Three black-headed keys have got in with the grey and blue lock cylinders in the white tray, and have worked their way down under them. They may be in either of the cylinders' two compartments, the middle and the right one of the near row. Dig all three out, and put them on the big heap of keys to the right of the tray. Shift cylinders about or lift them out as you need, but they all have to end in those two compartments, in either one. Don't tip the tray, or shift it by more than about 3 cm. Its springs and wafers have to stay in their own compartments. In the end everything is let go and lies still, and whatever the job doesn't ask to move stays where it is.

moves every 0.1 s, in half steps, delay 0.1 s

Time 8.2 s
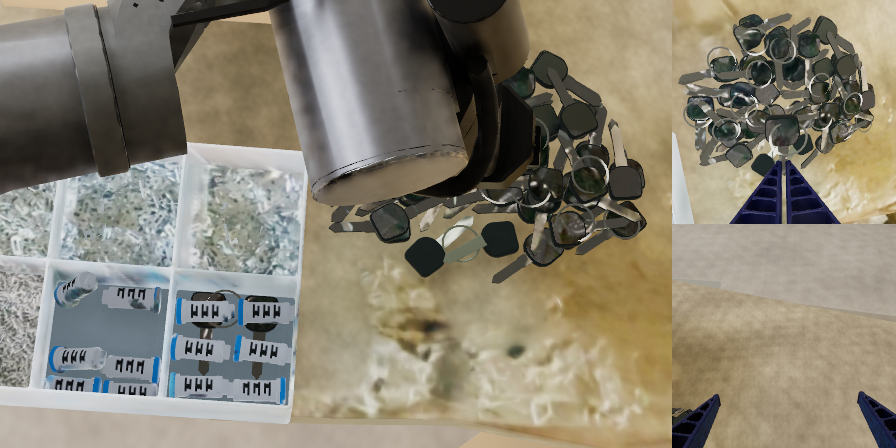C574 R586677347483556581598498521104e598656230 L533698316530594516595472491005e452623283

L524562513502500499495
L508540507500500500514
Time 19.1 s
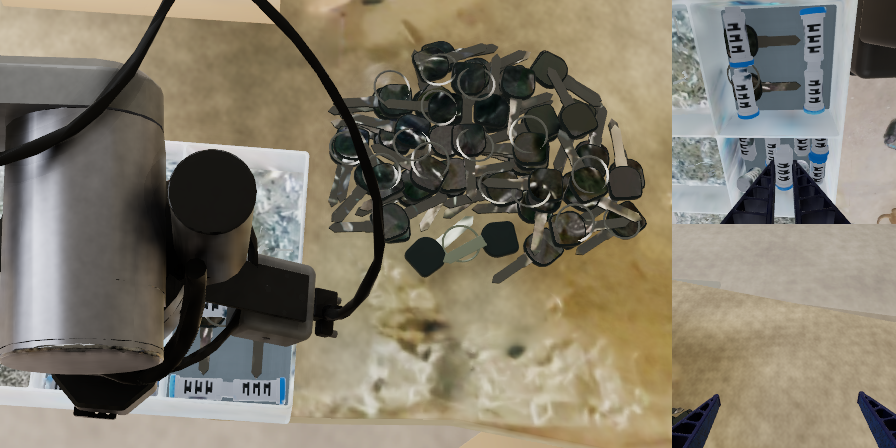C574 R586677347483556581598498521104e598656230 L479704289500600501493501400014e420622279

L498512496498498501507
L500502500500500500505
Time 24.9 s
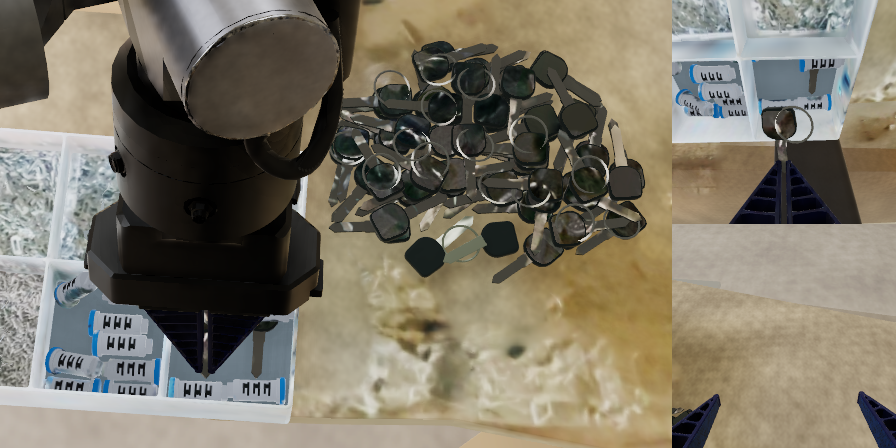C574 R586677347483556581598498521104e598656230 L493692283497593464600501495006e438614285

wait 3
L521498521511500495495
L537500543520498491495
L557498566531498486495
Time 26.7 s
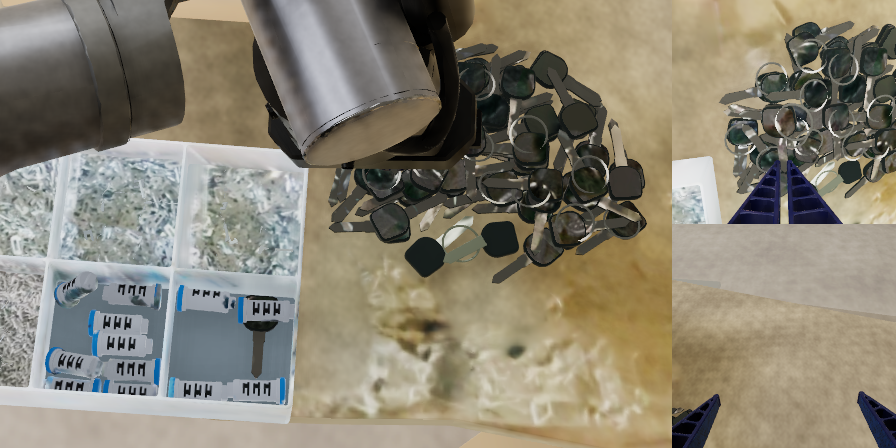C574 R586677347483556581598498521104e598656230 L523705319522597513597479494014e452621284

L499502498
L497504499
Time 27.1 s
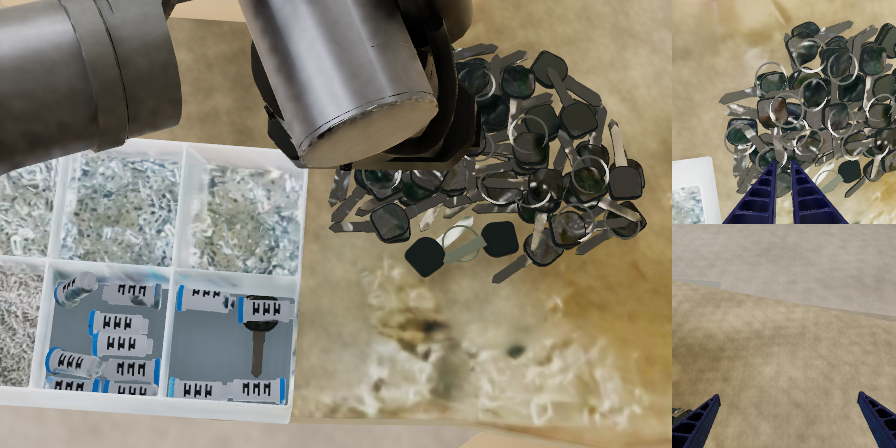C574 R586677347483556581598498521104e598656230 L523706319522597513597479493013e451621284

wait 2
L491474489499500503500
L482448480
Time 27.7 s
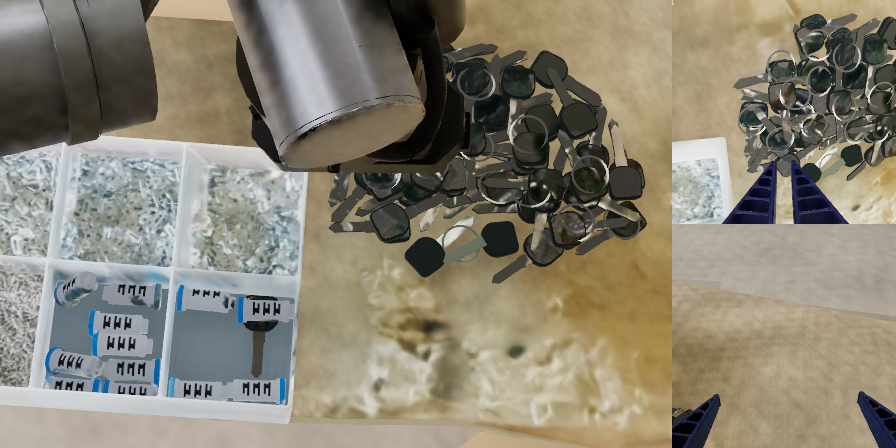C574 R586677347483556581598498521104e598656230 L518698315519597512598481494013e446616285

L447456417501504513500
L434484398503502516500
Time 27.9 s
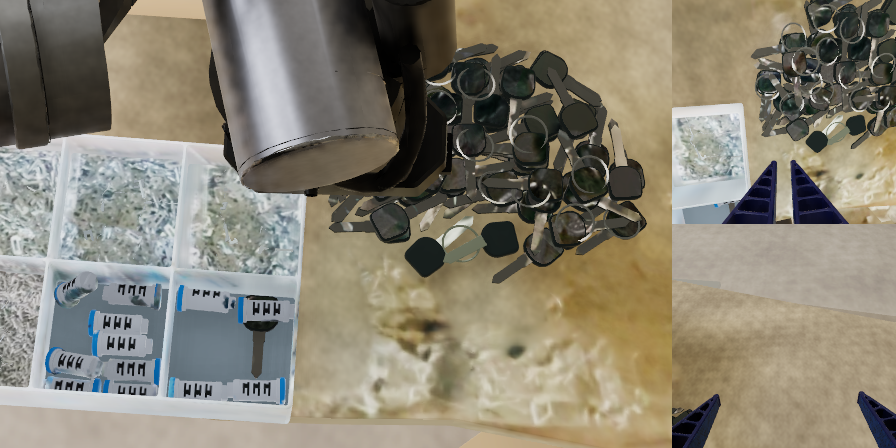C574 R586677347483556581598498521104e598656230 L513692308516598512599485495013e440612285

L426504386502504519500e454502495
L427504393504504518500e464512494
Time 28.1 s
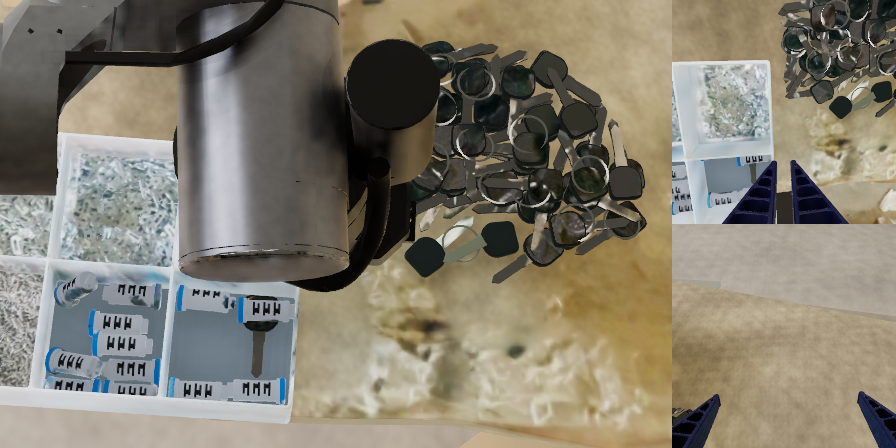C574 R586677347483556581598498521104e598656230 L505693297508599514600493494013e436611285

L443506409501502513500
L458504431501502511500
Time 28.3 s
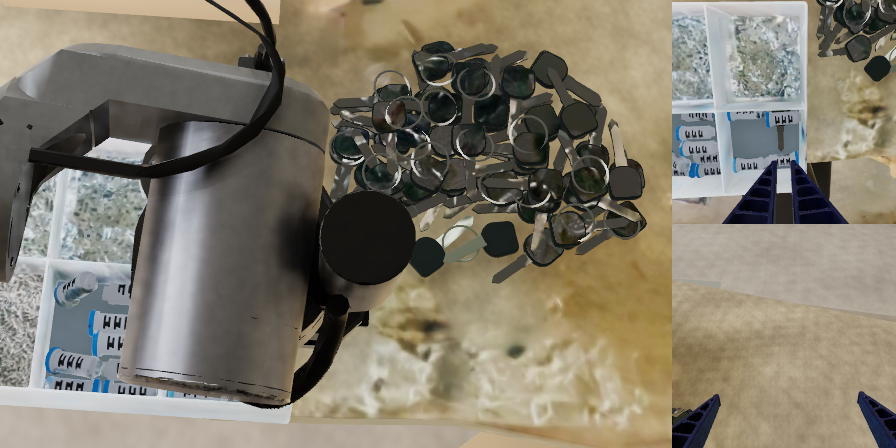C574 R586677347483556581598498521104e598656230 L499693287503599514600497494013e433612284

L475502465501502506500
L493500490
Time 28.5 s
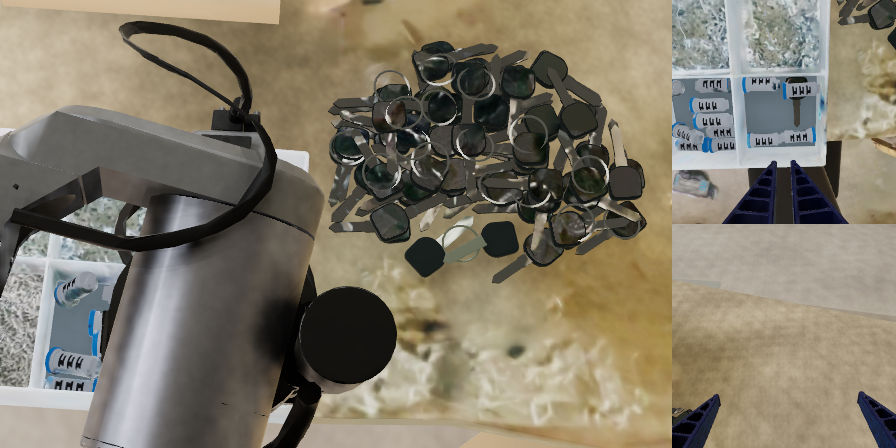C574 R586677347483556581598498521104e598656230 L496694282501599514600500493013e432612284

hold
hold
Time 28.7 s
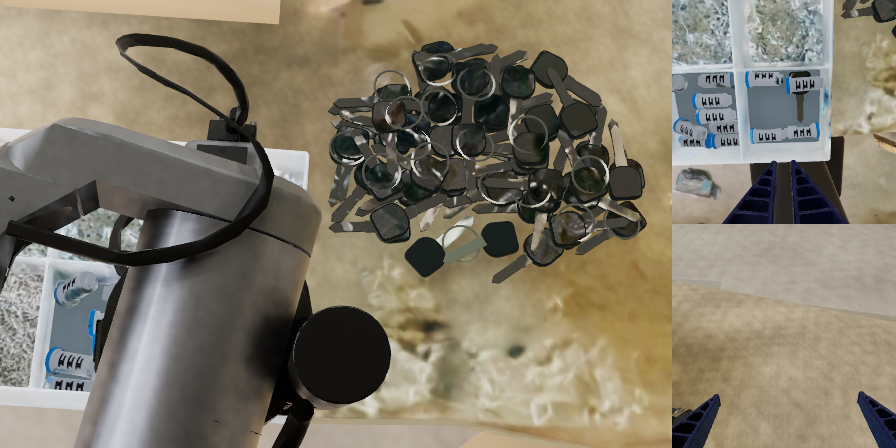C574 R586677347483556581598498521104e598656230 L496694282501599514600500493013e432613284

hold
L508518507491500491500
L516538515483500481500
L514548520480496480500
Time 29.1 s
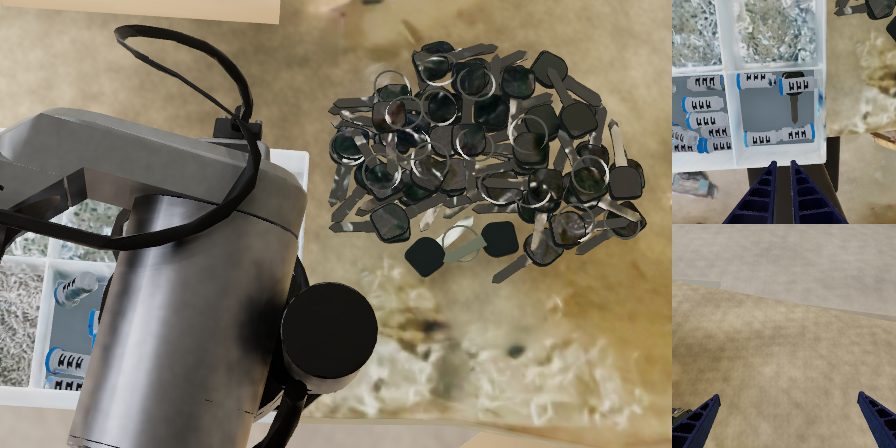C574 R586677347483556581598498521104e598656230 L497698284507599508599493492013e429615283

L515548519479496479500
L510540513486498489500
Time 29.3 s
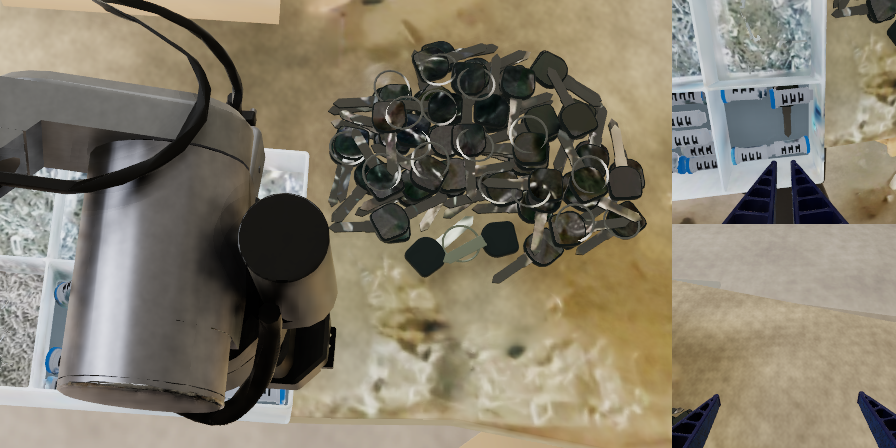C574 R586677347483556581598498521104e598656230 L499702285515599501599485493013e426619282

L506532508495496498500
L509524500
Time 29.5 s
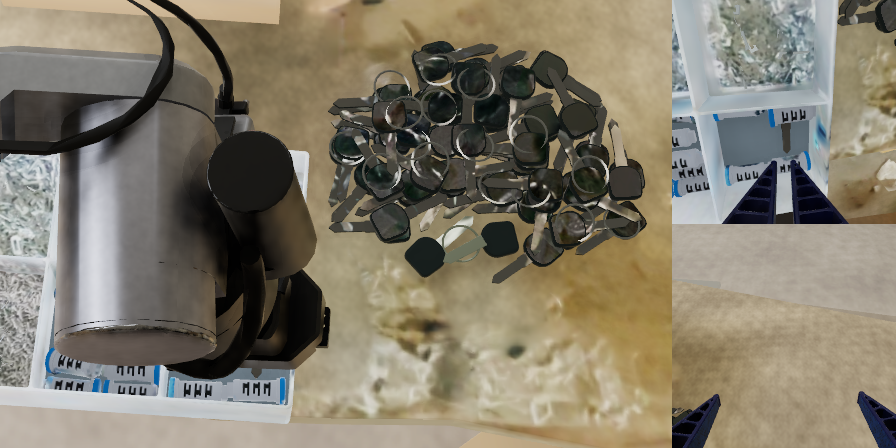C574 R586677347483556581598498521104e598656230 L500706286516599499599484494013e426621281

L502524499
L502518499e500520496
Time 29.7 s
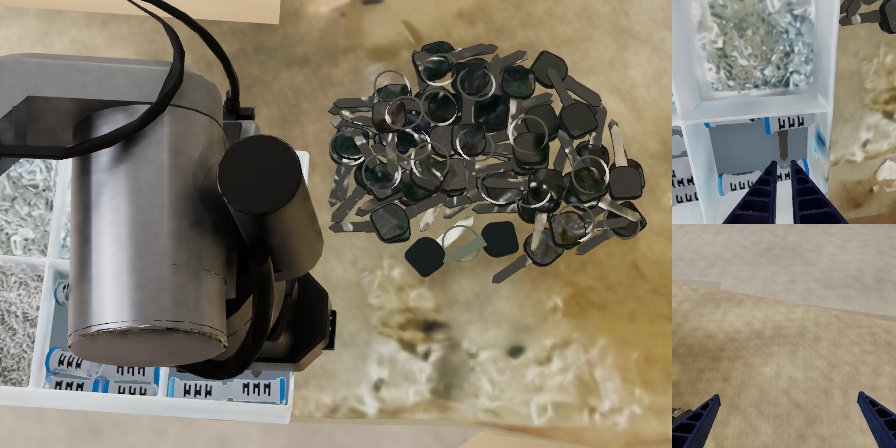C574 R586677347483556581598498521104e598656230 L500708286516599499599484495013e426623281

L502516499e500518496
L503510501501500502500
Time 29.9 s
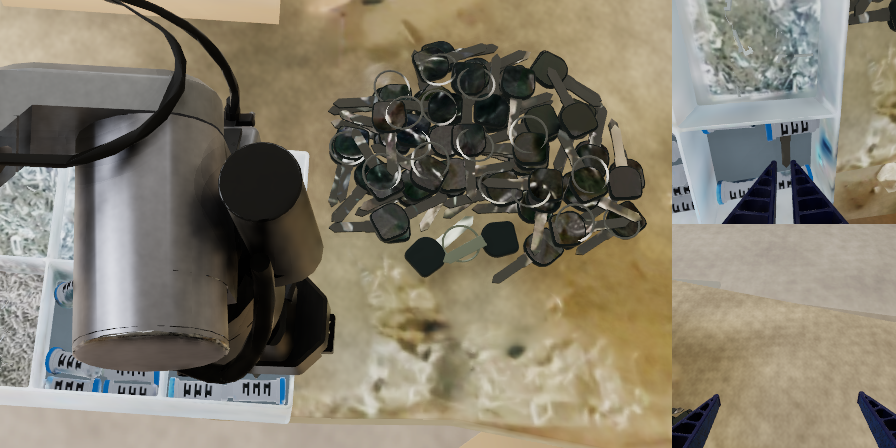C574 R586677347483556581598498521104e598656230 L500709286516599499599484495013e427624281

L501508502501500506500
L500506500
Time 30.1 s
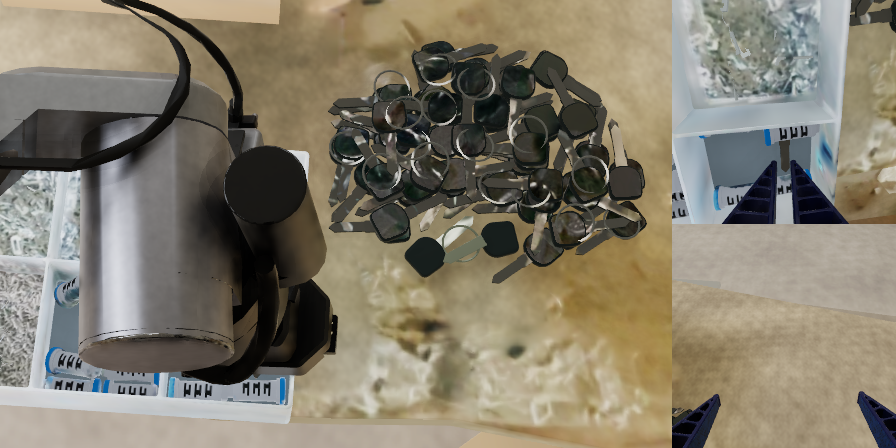C574 R586677347483556581598498521104e598656230 L500710286514599499599486495013e428625281

hold
hold
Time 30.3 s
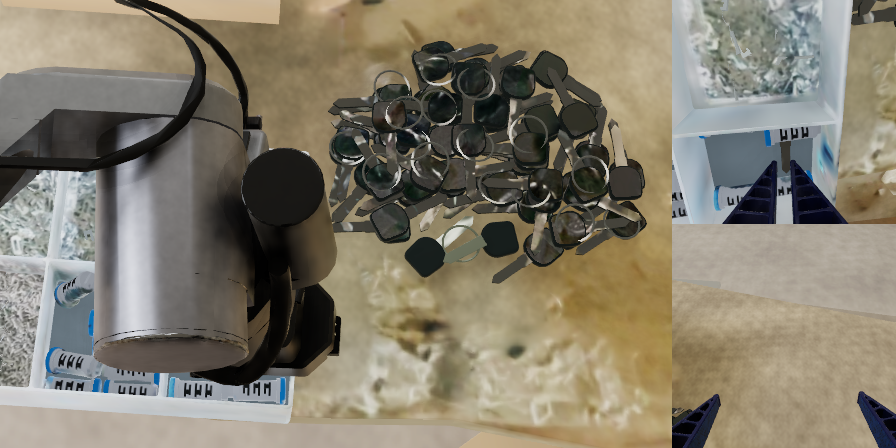C574 R586677347483556581598498521104e598656230 L500710286513599499599487495012e429625281

hold
L501502502500500500488
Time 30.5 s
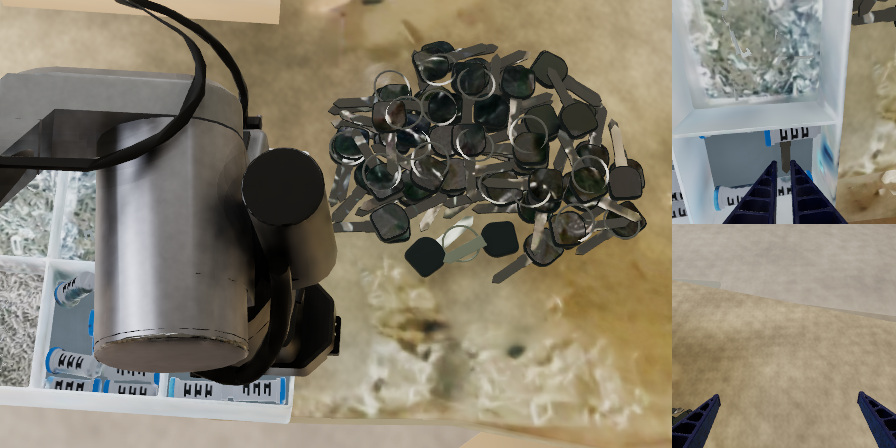C574 R586677347483556581598498521104e598656230 L500710286513599499599487495012e429625281

L501502502500500500488
L500502500500500500495
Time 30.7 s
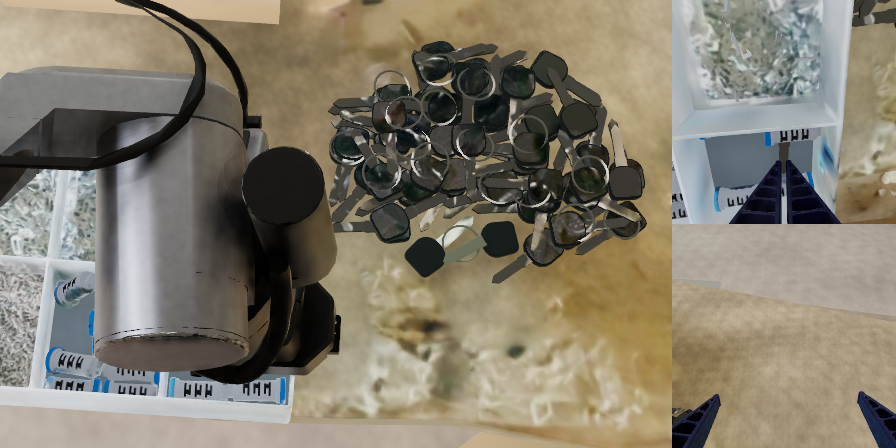C574 R586677347483556581598498521104e598656230 L500711287513599499599487495006e429625281

L500500500500500500495
L500500500500500500495
L500492500480502505495
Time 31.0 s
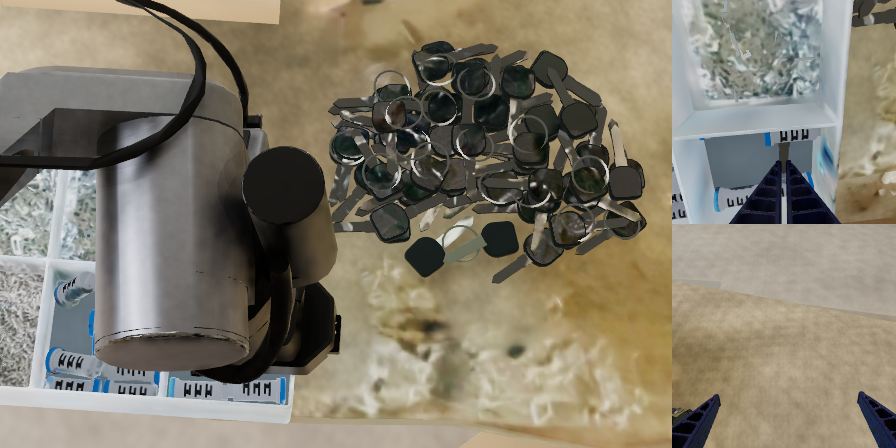C574 R586677347483556581598498521104e598656230 L500711287513599499599487495006e429625282

L500482500461502507495
L502476510453500508495
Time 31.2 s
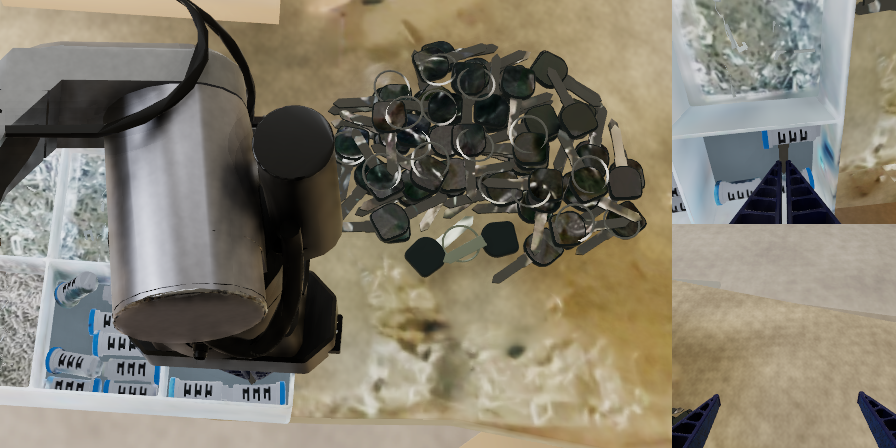C574 R586677347483556581598498521104e598656230 L500710285511599488599488494005e432625282

L501474513451500509495
L503474512452498511495
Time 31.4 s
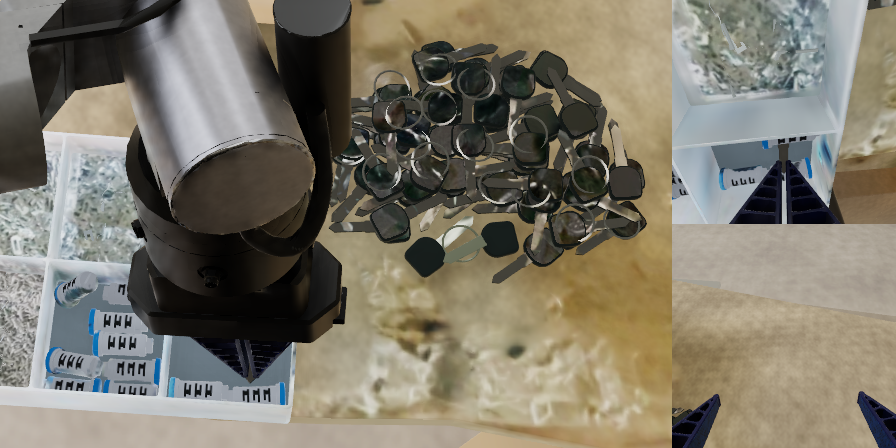C574 R586677347483556581598498521104e598656230 L500708285507595471599490494005e438626283

L502476510456498514495
L501484502468498512495
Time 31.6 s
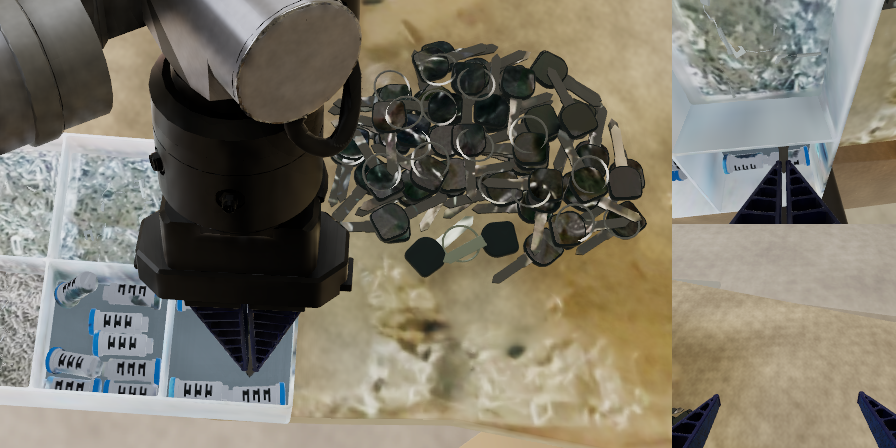C574 R586677347483556581598498521104e598656230 L500705285501587451600495494005e452627282

L498488495481498511495
L496490486493500508495
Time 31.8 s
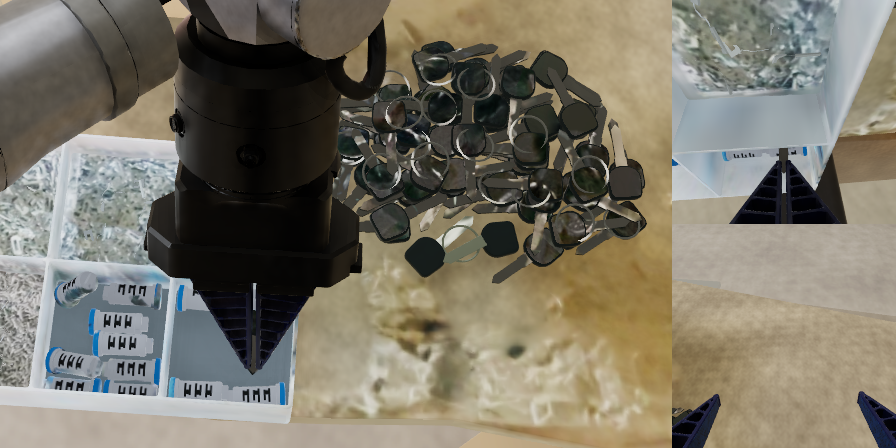C574 R586677347483556581598498521104e598656230 L499704285498583445600499494005e460627281

L500488485500500504495
L497472488505502502495
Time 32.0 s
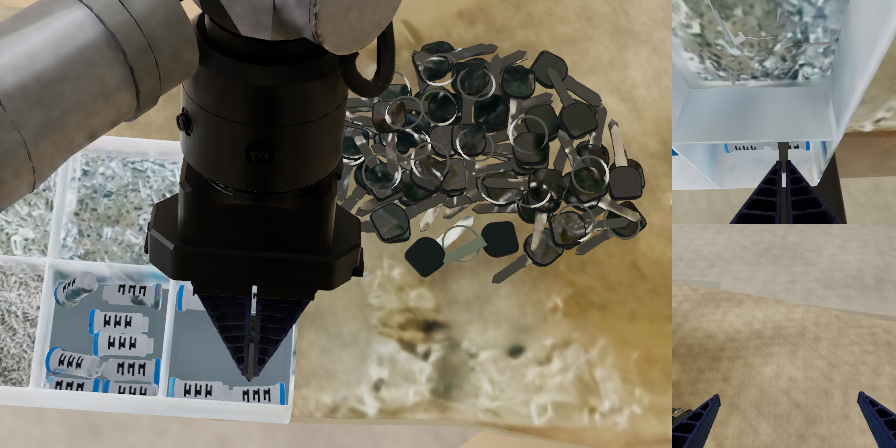C574 R586677347483556581598498521104e598656230 L499703283496583445600501495005e459627281

L499458492511502499495e448454521
L502446499529502496495e421428525
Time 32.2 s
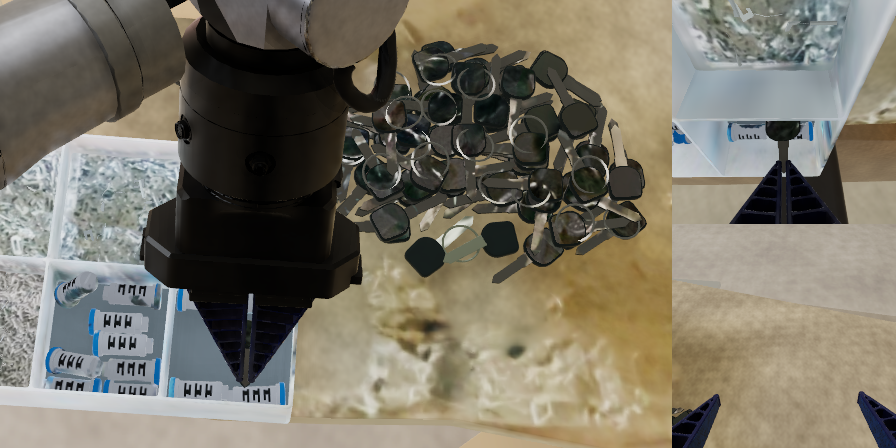C574 R586677347483556581598498521104e598656230 L500699282497585447600501496005e454623283

L495444502543504498495
L498462495527506496495
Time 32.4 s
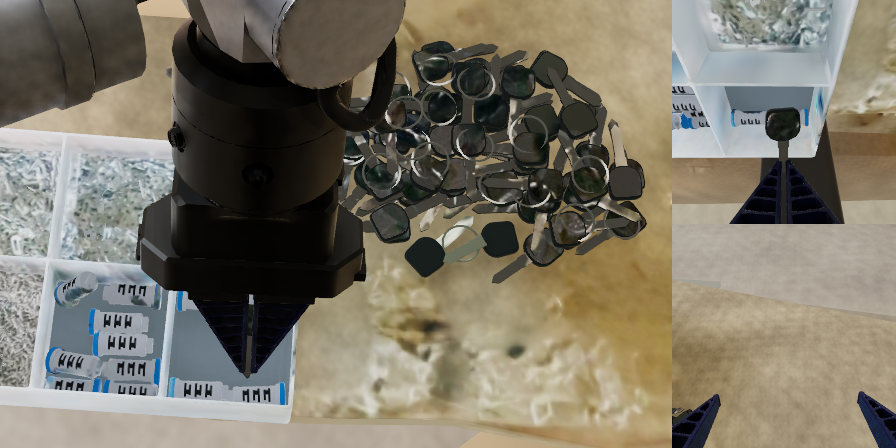C574 R586677347483556581598498521104e598656230 L499694284497592462600502497005e447616285

L503484492507506497495
hold
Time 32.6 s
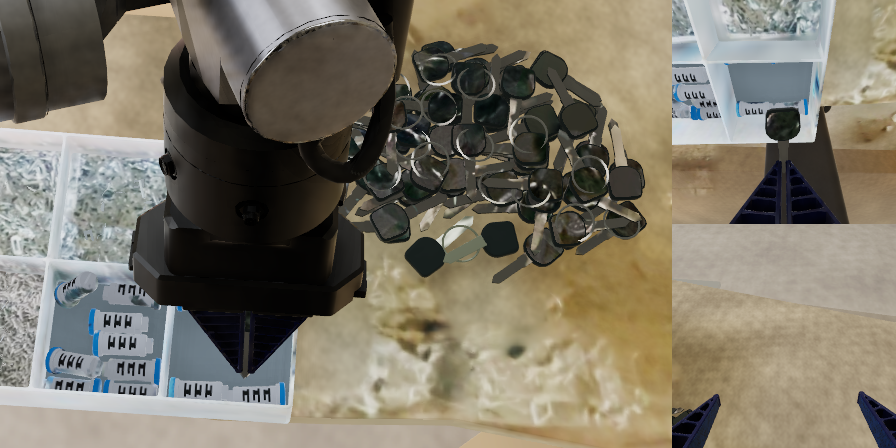C574 R586677347483556581598498521104e598656230 L499692283497593464600501494005e444614285

hold
hold
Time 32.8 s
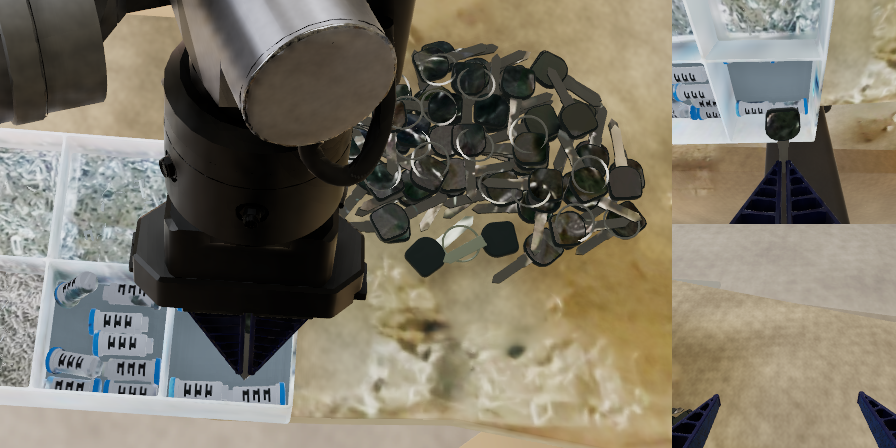C574 R586677347483556581598498521104e598656230 L499692283497593464600501494005e444613285

L519498522509500496495
L537498543520498491495
L559496567530498484495
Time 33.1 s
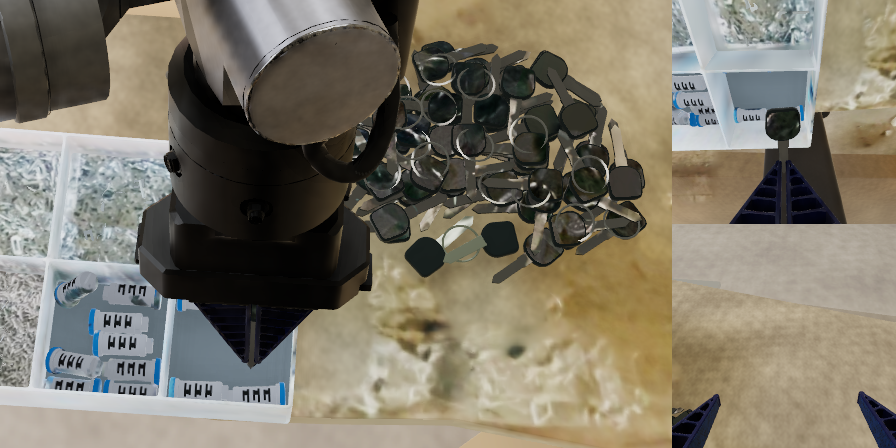C574 R586677347483556581598498521104e598656230 L502692287500596471600498495005e445613285

L573498583537498481495
L580498589540498482495
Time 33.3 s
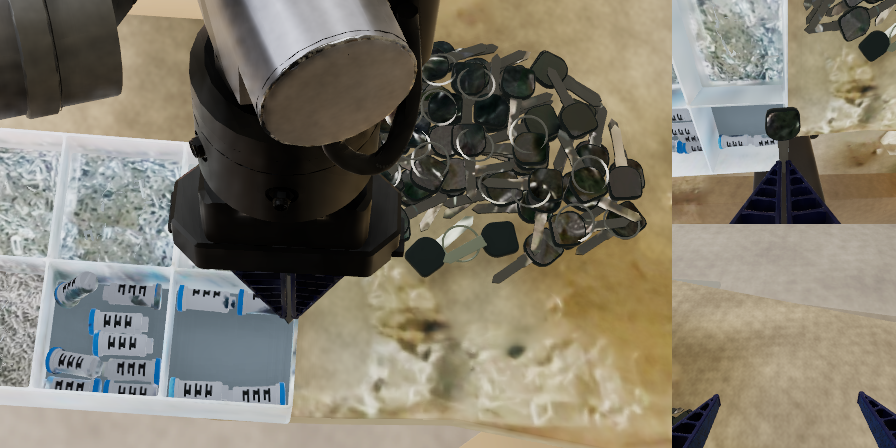C574 R586677347483556581598498521104e598656230 L510692296507599485600492495005e446611286

L578498585540498482495
L564510574535498484495
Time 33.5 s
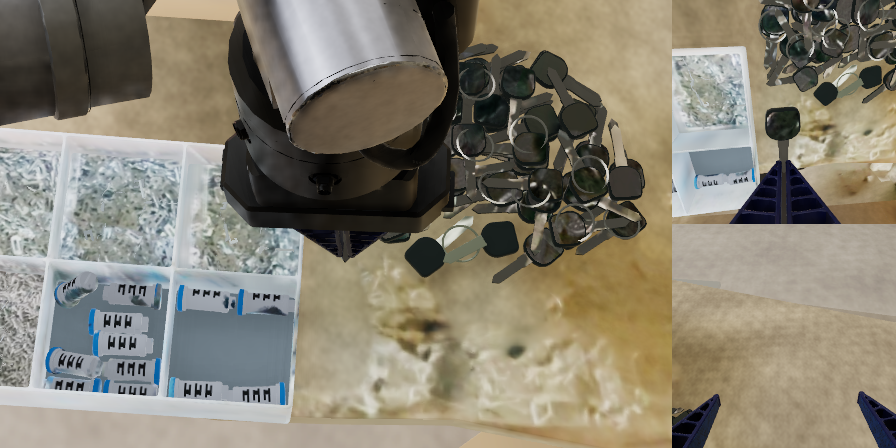C574 R586677347483556581598498521104e598656230 L516692303512599496599487495005e448611286

L552522560526498486495e518526496
L538538544512498492495e526540495
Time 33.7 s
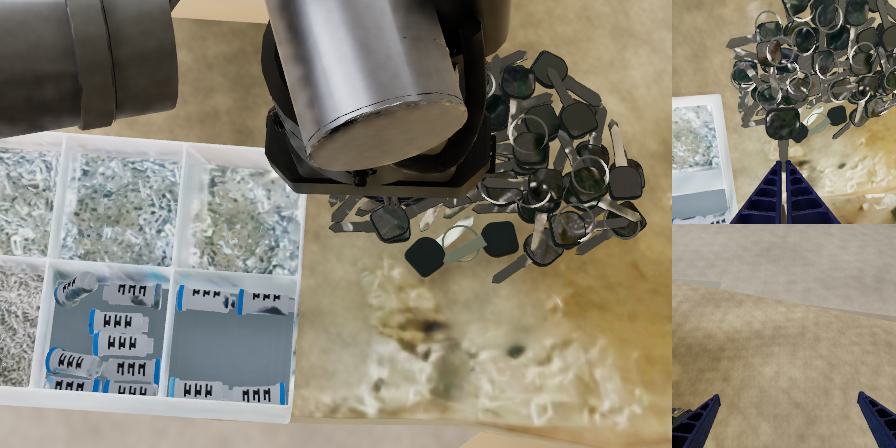C574 R586677347483556581598498521104e598656230 L524694313519598511598482492005e451613285

L531550530502498495495
L523554527
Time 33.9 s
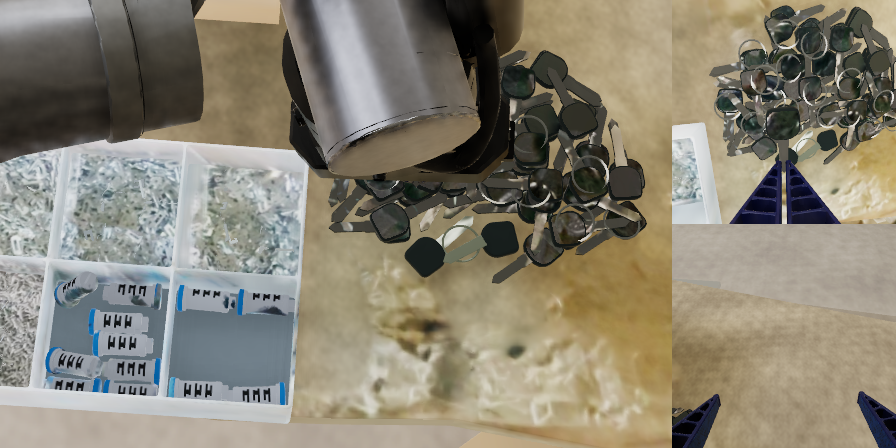C574 R586677347483556581598498521104e598656230 L526697315521597512598480492005e453615285

L517556523
L506536513500498500514
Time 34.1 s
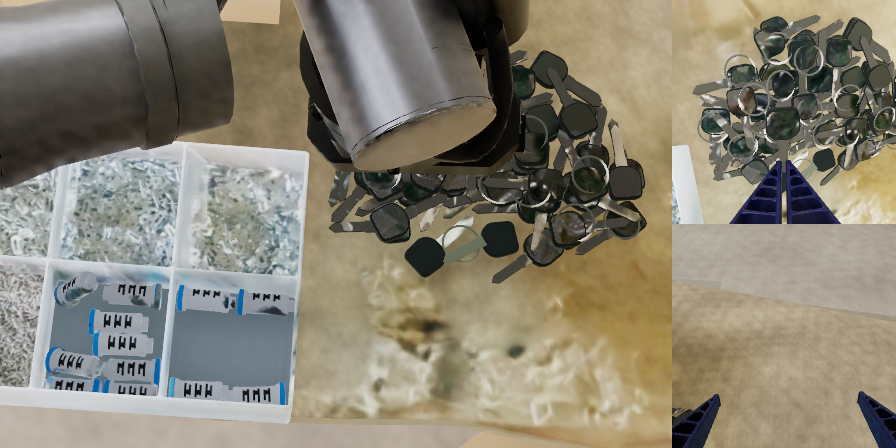C574 R586677347483556581598498521104e598656230 L530704318522597512598479492005e458619283

L498512505500498500507
hold
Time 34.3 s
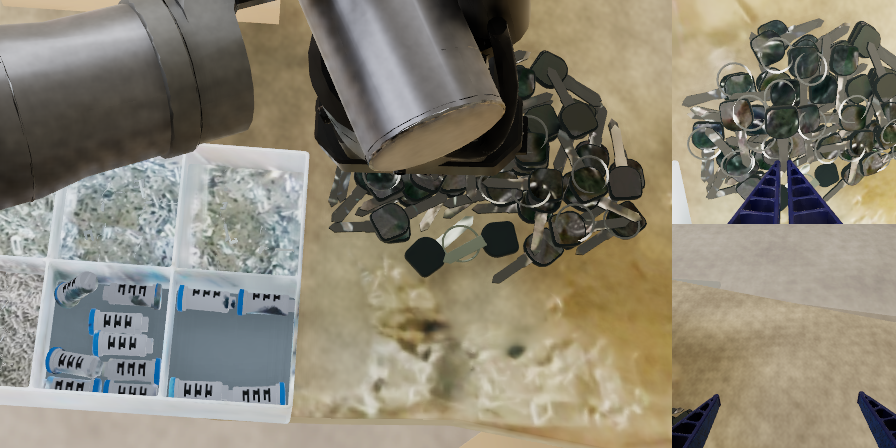C574 R586677347483556581598498521104e598656230 L529706319522597513598479493014e459621283

hold
hold
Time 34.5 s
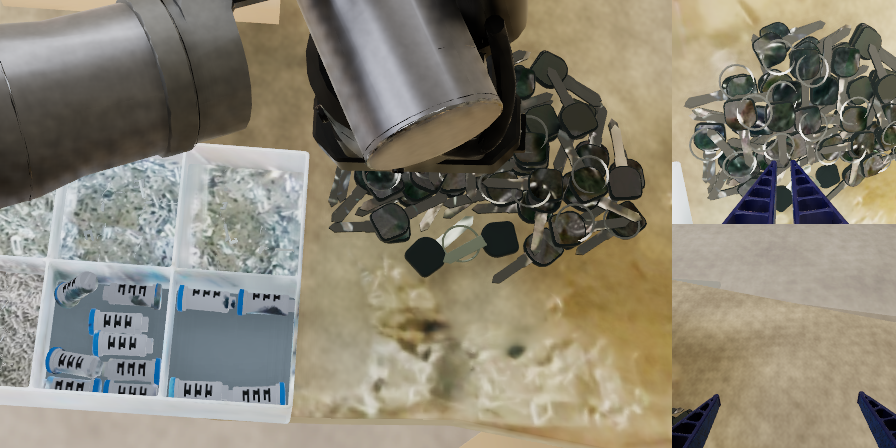C574 R586677347483556581598498521104e598656230 L529706319522597513598479493012e459621283

hold
L490474493
L483448488
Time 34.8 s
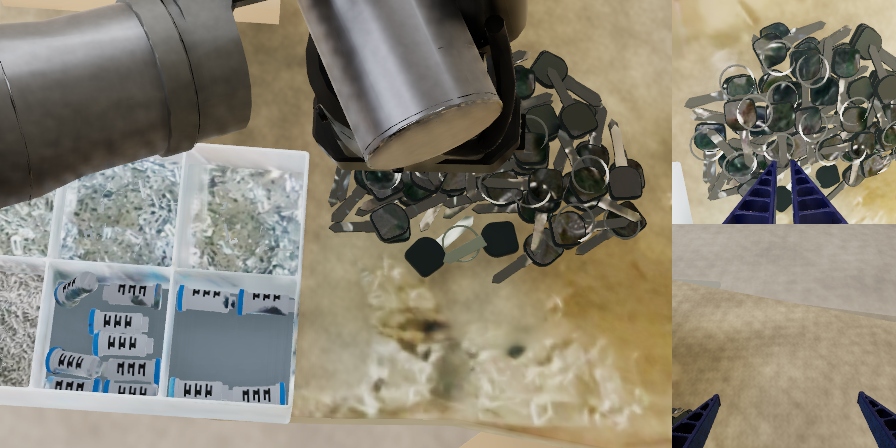C574 R586677347483556581598498521104e598656230 L528704318521597512598480494012e457619283

L472426482502502499540
L463422471500502500540
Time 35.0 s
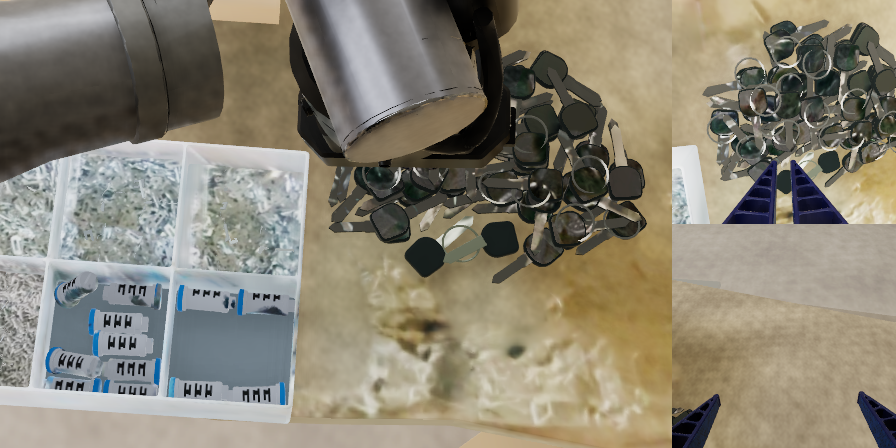C574 R586677347483556581598498521104e598656230 L525697317521597513598480494025e452616285

L448424464500502500534
L446428459502504499515
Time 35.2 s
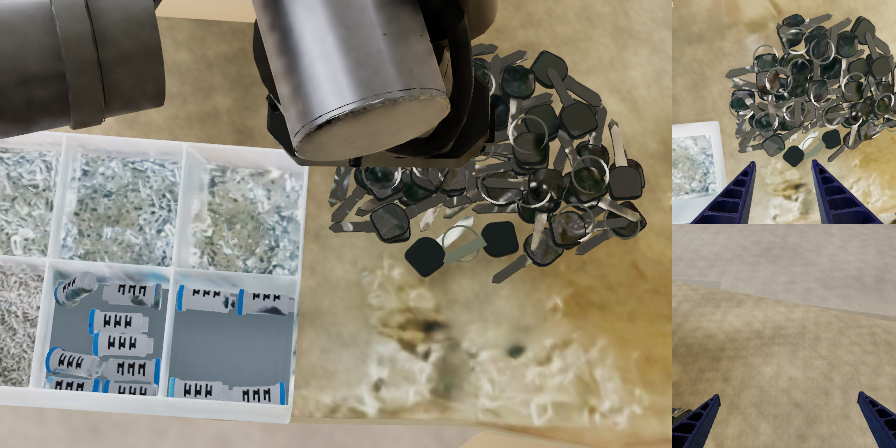C574 R586677347483556581598498521104e598656230 L520690314521597512598480494054e445611285

L449438461502504499505e430478497
L457446464e444486493
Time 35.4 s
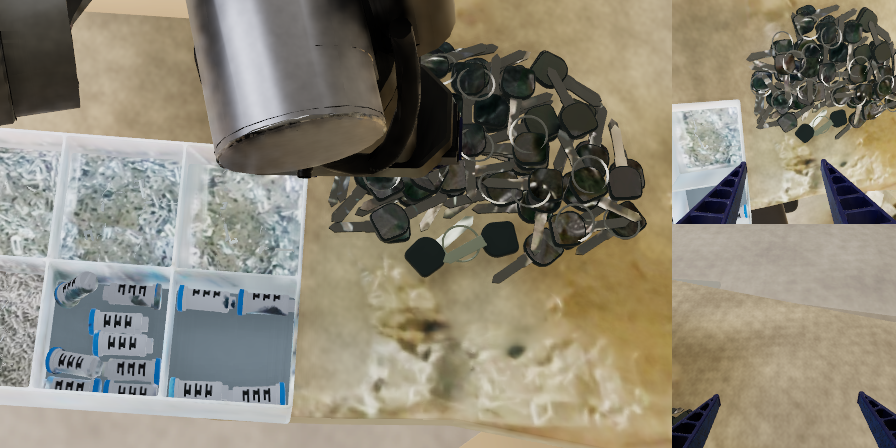C574 R586677347483556581598498521104e598656230 L514683310521597513598480493058e438608285

L477472479
L495492494
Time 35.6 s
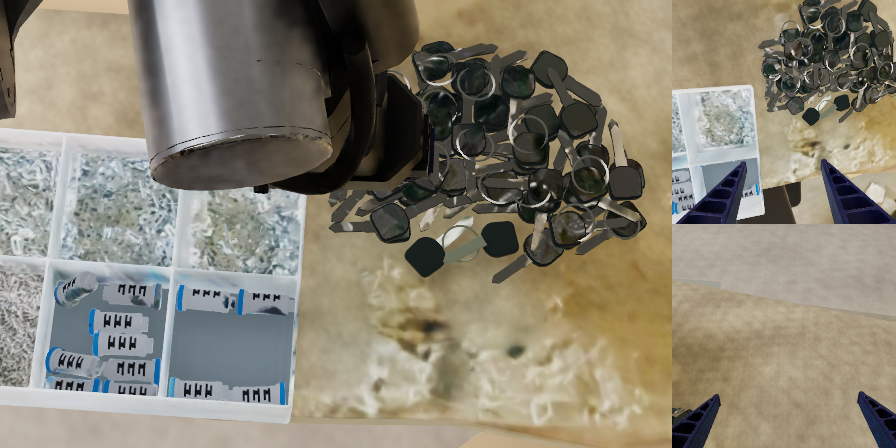C574 R586677347483556581598498521104e598656230 L511679308521597513598480492058e434607285

hold
hold
